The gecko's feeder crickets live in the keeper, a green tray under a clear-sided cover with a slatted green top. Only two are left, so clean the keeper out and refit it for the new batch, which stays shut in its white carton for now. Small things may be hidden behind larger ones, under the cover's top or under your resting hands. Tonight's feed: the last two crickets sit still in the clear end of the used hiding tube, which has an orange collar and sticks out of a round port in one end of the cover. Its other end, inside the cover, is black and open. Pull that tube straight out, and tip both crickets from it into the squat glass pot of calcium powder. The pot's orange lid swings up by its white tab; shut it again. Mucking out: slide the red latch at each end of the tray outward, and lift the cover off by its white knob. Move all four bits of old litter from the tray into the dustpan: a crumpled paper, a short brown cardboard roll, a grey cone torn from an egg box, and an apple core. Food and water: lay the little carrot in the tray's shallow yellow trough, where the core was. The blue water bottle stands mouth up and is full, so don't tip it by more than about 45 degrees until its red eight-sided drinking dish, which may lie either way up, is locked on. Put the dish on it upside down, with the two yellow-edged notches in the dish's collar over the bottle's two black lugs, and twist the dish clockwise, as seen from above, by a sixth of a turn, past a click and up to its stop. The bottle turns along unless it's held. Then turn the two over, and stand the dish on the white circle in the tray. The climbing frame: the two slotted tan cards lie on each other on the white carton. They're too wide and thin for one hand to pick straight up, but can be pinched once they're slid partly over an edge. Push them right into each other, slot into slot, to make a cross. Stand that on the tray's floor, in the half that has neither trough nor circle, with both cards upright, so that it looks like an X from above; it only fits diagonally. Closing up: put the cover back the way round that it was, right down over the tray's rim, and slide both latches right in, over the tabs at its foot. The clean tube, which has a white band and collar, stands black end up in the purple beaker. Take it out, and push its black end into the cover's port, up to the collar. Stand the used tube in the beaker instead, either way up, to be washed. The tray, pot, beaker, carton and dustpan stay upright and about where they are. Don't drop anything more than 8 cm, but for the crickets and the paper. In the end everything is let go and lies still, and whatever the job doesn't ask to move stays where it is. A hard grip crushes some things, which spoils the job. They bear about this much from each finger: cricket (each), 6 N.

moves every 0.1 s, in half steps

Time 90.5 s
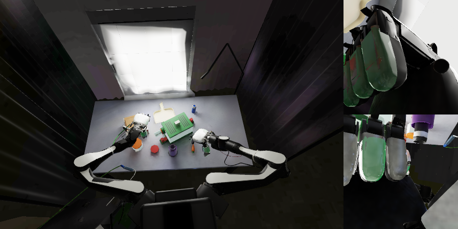C559 R543784354456572447561481423097 L453780388544590509511485598095

R490500505502500498500 L498500498502502502500
R479498510506498496500 L496502498504506504500
R469496512508496495500 L496504496506508504500
R463496509508494497500 L492504495506506506500
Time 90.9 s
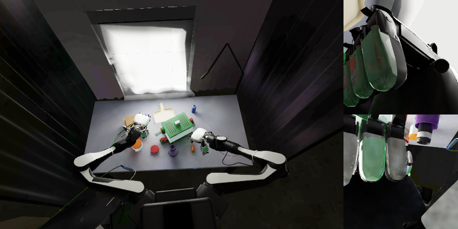C559 R540784356457575450560483422097 L453780388543590510515482597095

R463496509506494496500 L490504493504506506500
R463496511506496496500 L494504494504506506500
R461496509506498496500 L492504495506506506500
R461496509506496496500 L494504494506506506500
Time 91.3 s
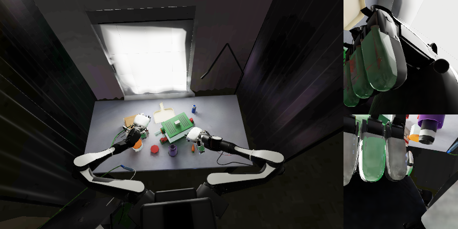C559 R535783358461579453561484422097 L452781387540591511520480596095

R473498506504496498500 L492504495504504504500
R473496508504496498493 L494502496502504504495
R475496512506496494493 L492502495504506506495
R469494514506494494494 L494502496506508506500
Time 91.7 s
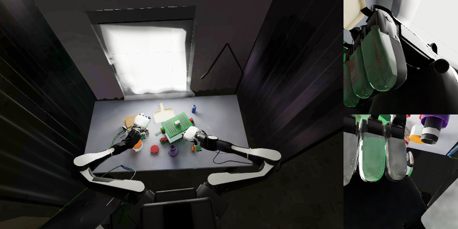C559 R531783360464582456562485423093 L452781386538592512524478594093

R465494511506492494500 L493506491506508506500
R463492513506494496500 L493506491504506506500
R465494513506494494500 L492506493504506506500
R465494515508494495500 L494504494506508506500
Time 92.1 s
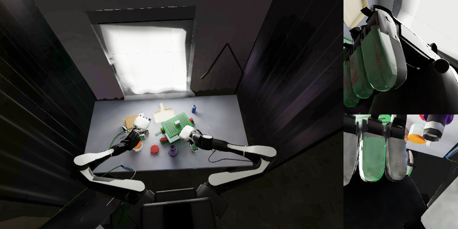C559 R525782362469585457564486424092 L451781385536593513530476592093

R473496512506494496500 L494504496504506504500
R473494512504494494491 L492504493504506504489
R473494514505494492491 L492502493506506506489
R467494515506494494493 L492504493506506506492
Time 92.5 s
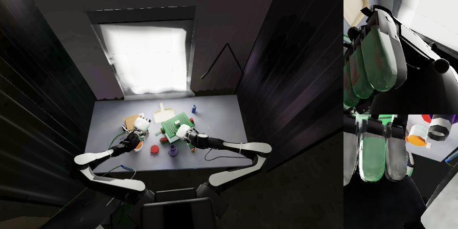C559 R521781364473587459565485426085 L450782384533593514535474590084

R463494515506494494500 L495504492504508506500
R467494515507494492500 L495504492504508506500
R467494515504492494500 L493504491506508506500
R465494515504492494500 L493504491506508504500
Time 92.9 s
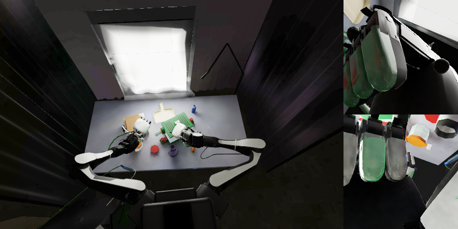C559 R516780367479590462567485428084 L450782383531594515541472587083

R471494512504494494500 L494504494504506504500
R471494512504496494490 L492504493504506506489
R469496514504496494490 L494504494506508506489
R467496517504496494493 L495506490506508504492
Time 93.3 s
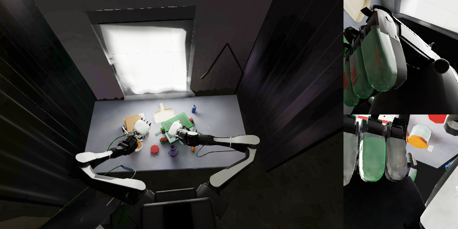C559 R511779369483591463568484428076 L449783381529594517546471584074

R467496515505494492500 L493506489504508504500
R467496515505494492500 L493506489504508506500
R465498513502494494500 L493504491506508506500
R465498515502494494500 L493504491506508506500
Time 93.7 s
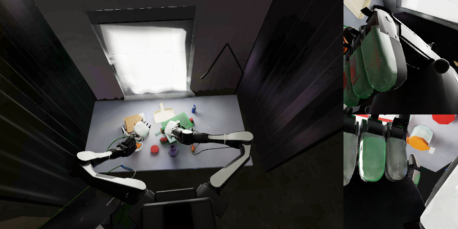C559 R506779372488593465569482430075 L448783380527595519551470580073

R471496514502496494500 L495504492504506504500
R471498512502498494490 L493504491504506504489
R469500512502498494490 L493504489504508504489
R467502513503498492493 L493506489504508506492
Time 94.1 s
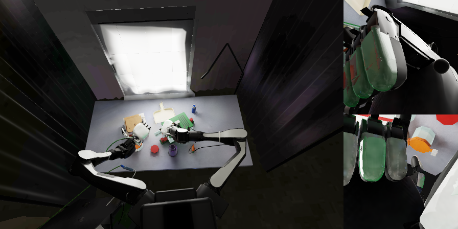C559 R501779375492594466569480430068 L448784378525595520556469577065

R465500515505496492500 L491506491506508506500
R463500513503496492500 L491506491506508504500
R463500513502496494500 L491506489504508504500
R465500513502498494500 L489506489504508506500
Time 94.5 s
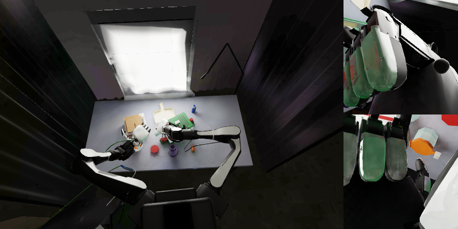C559 R496779377496594467569479431067 L447785376524595521560468573064

R471500512502498494500 L490504493504506506500
R469504510502498494491 L489506491506506506489
R467506509500500494491 L489506489506508506489
R465508509501500492493 L491508487504510504492
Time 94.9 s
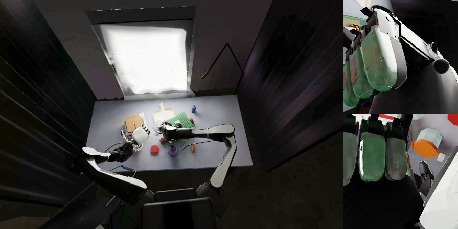C559 R491780379500595468568476430061 L446786374521595523566468568055

R465508511501500492500 L491510487504510504500
R465508509501500492500 L489508487506508506500
R465508509501500492500 L489510485506508506500
R465508509501500492500 L493510483504510506500
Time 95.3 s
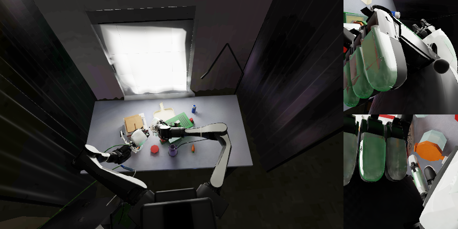C559 R485781382505595469566473430060 L444786372519595526571468563054

R473506506 L495510488502508504500
R474508504500500494500 L493510487504506504494
R471512506500502494500 L491510485506508504494
R467514507501504492500 L492514479504510504495
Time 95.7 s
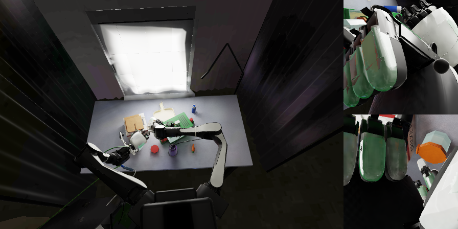C559 R481782383507595469564472429060 L443787370517594528574469560050

R465514505501502492500 L492516477504510504500
R465512505501502492500 L490516479504510506500
R465512505501502492500 L490516479504512506500
R474510504500502494500 L491512483502508504500
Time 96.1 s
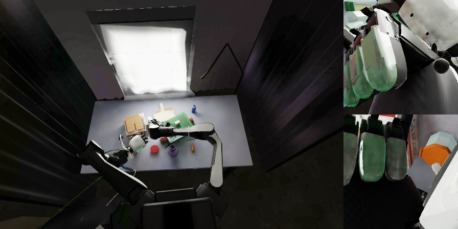C559 R475784385511594469560469427060 L441789366515594531580470553049

R474512502498504494500 L491514481504508504500
R474514502499506492500 L490514477506512506500
R470516504501506492500 L490520471506514506500
R466516501501506492500 L488520471504512506500
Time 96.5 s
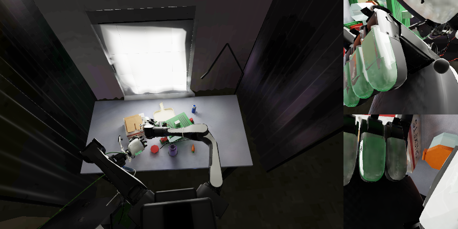C559 R471787386514594468556466424060 L439790362513593534584471545049

R468516502501506492500 L490520471504510504500
R476510500500504494500 L494514479502508502500
R480510498500504496500 L496516480502508502500
R482510501500506494500 L495514482504510504500
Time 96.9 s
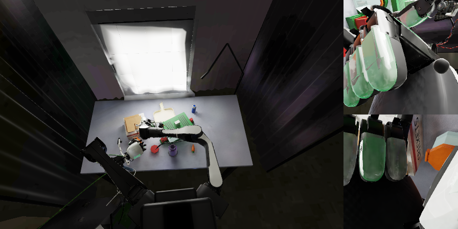C559 R467789386515593467551464422060 L437792359512592537588473539049

R482512501500506494500 L496516480504510504500
R482510499498506494500 L496516480502508504500
R484510497498504496500 L495514482502508504500
R486508499500504496500 L495514484502508502500
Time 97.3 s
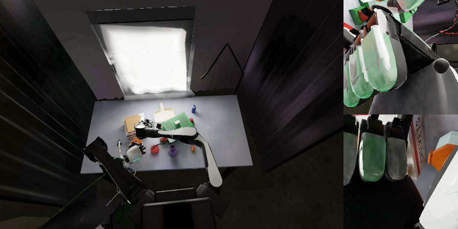C559 R464790386517593466547462420060 L437794356511592539591475533049

R488508499500504496500 L495512486502506502500
R488506499 L497512486502504502500
R492504499 L499510486502506502500
R496502500 L501510488502506502500
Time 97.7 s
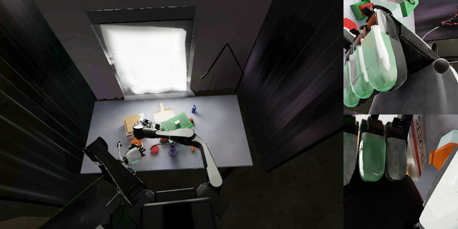C559 R463791386517592466545462419060 L436795354511591540592476530049

L499510490502506502500
L501512488502508502500
L499512488502508502500
L499512488502506502500
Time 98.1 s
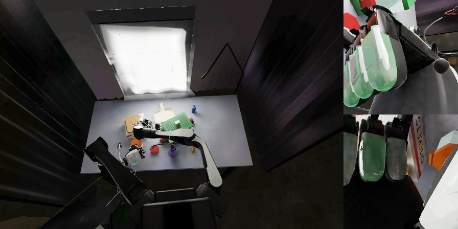C559 R463791386518592466545462419060 L436796353511590542594477525049

L499510488504506504500
L501510488502506504500
L501510488502506502500
L499510488502506502500
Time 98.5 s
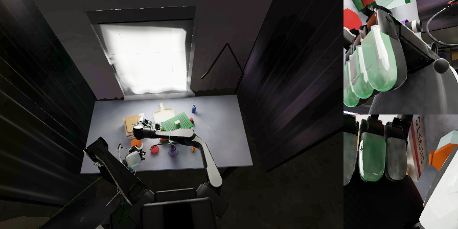C559 R463791386518592466545462419060 L436797351510589544596479521049

L499510490
L500508494
L500504498
hold
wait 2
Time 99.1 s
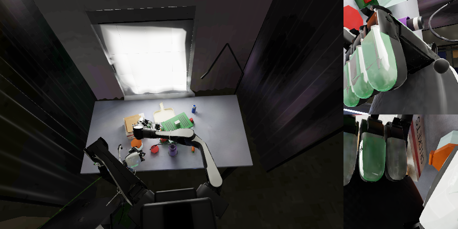C559 R463791386518592466545462419060 L436798351510589544596480520049

hold
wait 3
R506508500 L500506504
R510514501 L499510508
R514518503 L499512512
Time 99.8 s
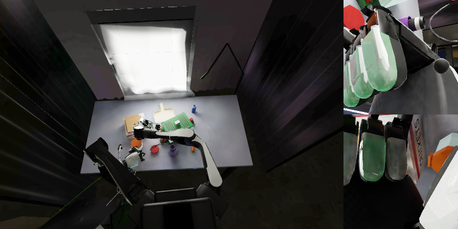C559 R463793386518592466545461420060 L435799351510589544596480520049

R516516503 L501510512
R514512505 L501510510
R512512505 L501508510
R510512503 L501508508
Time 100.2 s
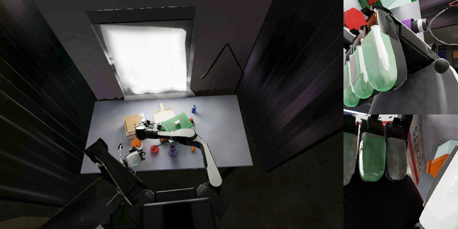C559 R466795387518592466545461419060 L435801353510589544596479520049

R506508502 L502506506
R506506502 L502506506
R506506502 L502506506
R508506501 L501504508
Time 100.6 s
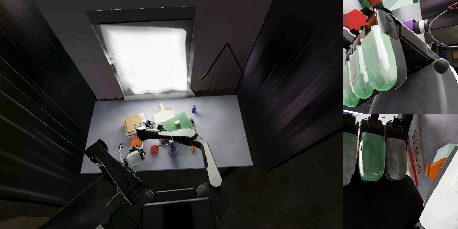C559 R467796387518592466545461419060 L435802354510589544596479520049

R510508501 L501504508
R508508501 L501504508
R508508503 L501506508
R508508503 L502506506
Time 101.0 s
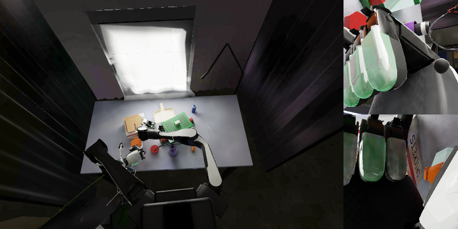C559 R468798387518592466545461419060 L435803355510589544596479520049

R508508503 L502506506
R508508501 L502506506
R508508501 L501506508
R508508501 L499506508
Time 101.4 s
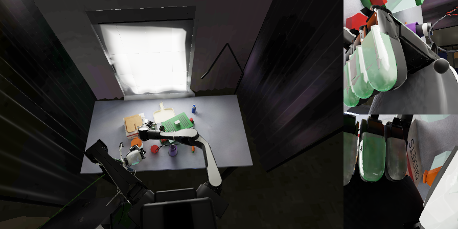C559 R469799387518592466545461419060 L435804356510589544596479520049

R506506500 L500504506
R504502500502502500460 L502502504500500500460
R500500502502502500460 L502500502500500500460
R500498502500500500460 L502498502500500500465
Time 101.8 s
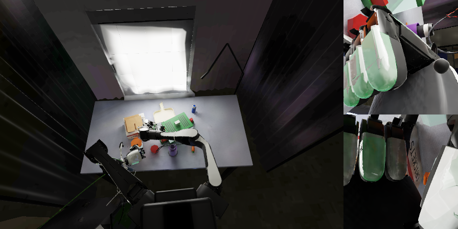C559 R470800387518592466545462419034 L435804357510589544596479520020

R500500500500500500469 L502500500500500500484
R500500500500500500469 L502500500500500500484
R500500500500500500469 L500500502500500500484
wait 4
R488498495
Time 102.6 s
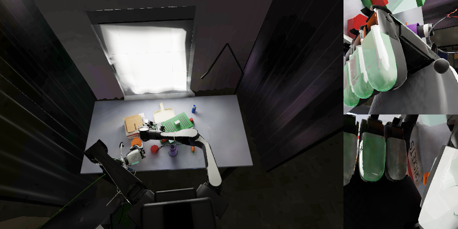C559 R470800387518592466544462419034 L435804357510589544596479520020

R479498488
R469498484
R467500481
R464500477
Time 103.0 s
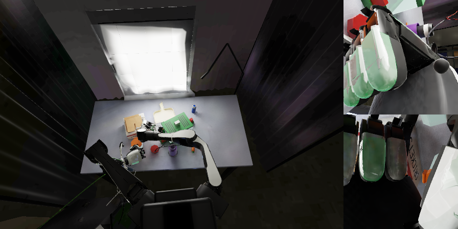C559 R467800386519592466544462419034 L435804357510589544596479520020

R464498479
R464498479
R467498481
R469496482
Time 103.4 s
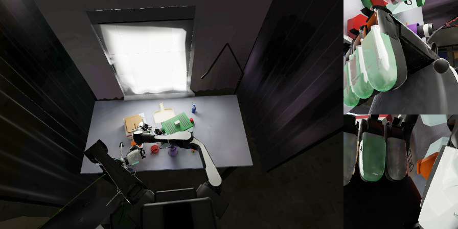C559 R461800382518592466545461419034 L435804357510589544596479520020

R469496482
R467496481
R469498484
R469498484
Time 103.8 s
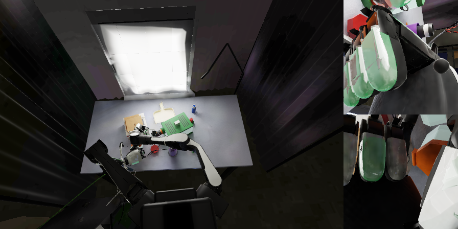C559 R456800379518592466544461419034 L435804357510589544596479520020

R469496484
R467496483
R469496484
R479484488502494502490
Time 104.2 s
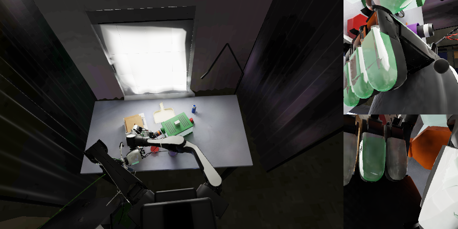C559 R451800376518592466544461419034 L435804357510589544596479520020

R489472493502490502490
R494464500502488504490
R502462506504490504490
R504462506504490504490
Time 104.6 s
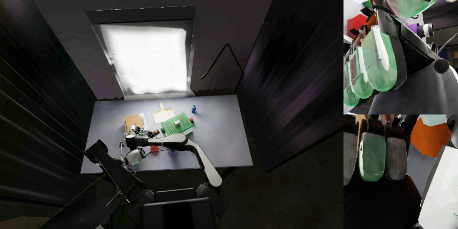C559 R450795375518593468551463422034 L435804357510589544596479520020

R506470506502492502490
R506470504502488504490
R506468500504484506490
R508466499504482506490
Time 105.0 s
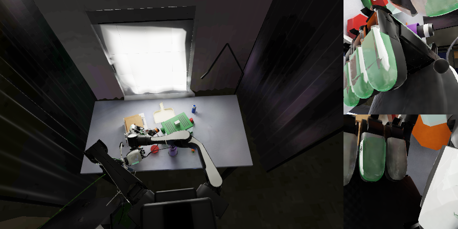C559 R450791375518594470557465426034 L435804357510589544596479520020

R508466501506482506490
R512468499506480506490
R516470495505476508490
R519472493503474508490
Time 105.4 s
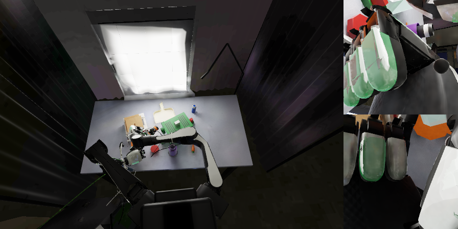C559 R452785373518595475568469434034 L435804357510589544596479520020

R521474494503474510490
R525476492505472510490
R523480494505476508490
R525484490503476508490
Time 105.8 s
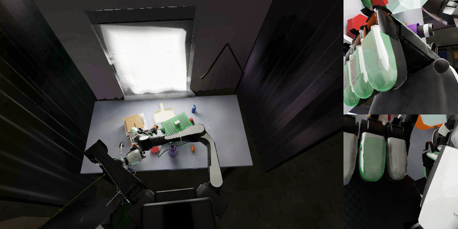C559 R455782370517596480581475447034 L435804357510589544596479520020

R525486488503474510490
R523490490503476508490
R525494490505476508490
R525494486505474510490
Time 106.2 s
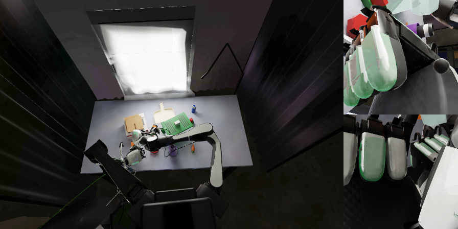C559 R458779368514598486591482463034 L435804357510589544596479520020

R523496486503478508490
R523500486503476508490
R523502484503474508490
R523502484503478508490
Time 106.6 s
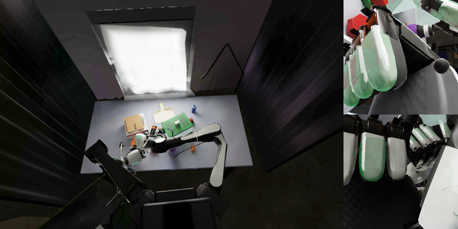C559 R462780364511599490597487479034 L435804357510589544596479520020

R523504484503478508490 L500490500490500497490
R521506482503476508490 L500480502480500496490
R522508480501476508490 L500476504478502496490
R520512479503478508490 L498474506480502498490
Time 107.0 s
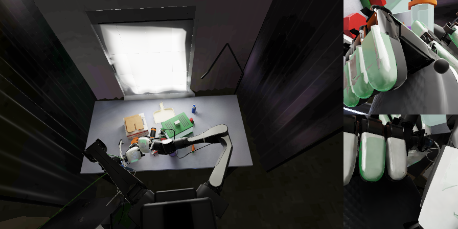C559 R464780360507600493599492493034 L436802357513593534595479522020

R518516479503480508490 L495474508480502498490
R516516477503478508490 L495474508480502498490
R513514483502484504490 L495478508488500501490
R511514483502486504490 L495480510490500501490
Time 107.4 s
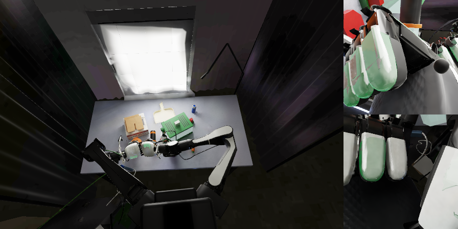C559 R467783356503600496600497507034 L435799358516597520595480525020

R506516480502486506490 L497482508486500499490
R506520476502484506490 L495478510484502497490
R506522476502484506490 L495480510486502499490
R506522478502486504490 L495480512488502499490
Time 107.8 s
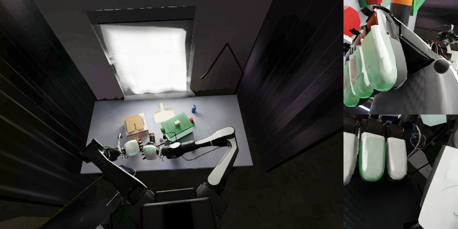C559 R468787352499600497599501516034 L435796358518598508594481527020

R504524478502488502490 L497482514488500499490
R502524478502488502490 L497482512488500499490
R500524476502488502490 L497482512488500497490
R502520480502490502490 L497484512490500497490
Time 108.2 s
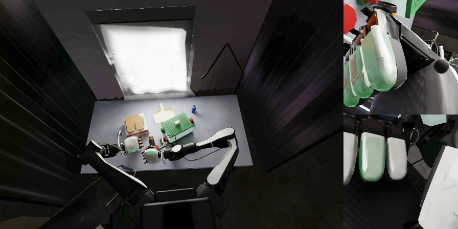C559 R468790349498600497597503522034 L435794359520598499594482529020

R501510490502494500490 L495480516482502497490
R500502498 L496474522474500496490
R498500498 L494472530470500494490
L493472536474500494490
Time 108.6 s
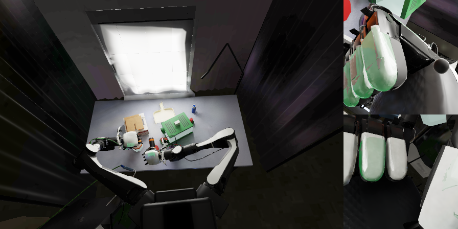C559 R468792347498600497597503524034 L435790361524594476593485533019

L496482530488502497490
L498484530490500497490
L498484524482500495490
L498482526484500495490
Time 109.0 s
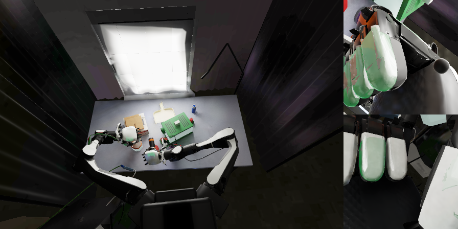C559 R468792347498600497597503525034 L434787364526589463593487535019

L500486526486502495490
L500488526486500495490
L500490526486500495490
L500492524488500495490
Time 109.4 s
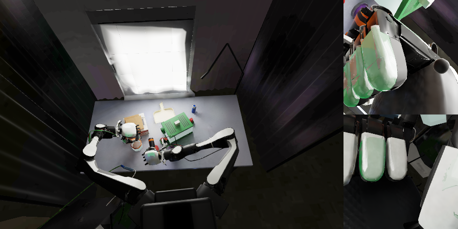C559 R468792347498600497597503525034 L433785367528583452593490536019

L501494518494500496490
L501496516494500498490
L501494514492500497490
L501494514492500497490
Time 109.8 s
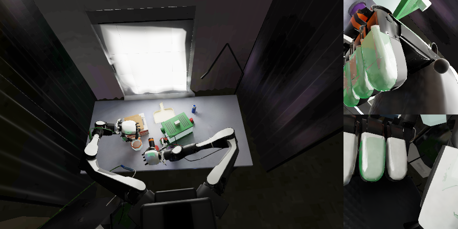C559 R468792347498600497597503525034 L433784369529580448593491537019

L499496514492500497490
L499496514490500495490
L499496514490500497490
L501498512
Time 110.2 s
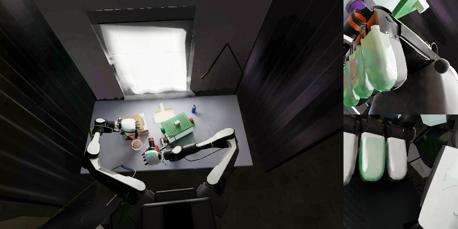C559 R468792347498600497597503525034 L432783371530576442592492537019

L503496512494502498490
L501496510492500497490
L501496514492500497490
L501496514490500497490
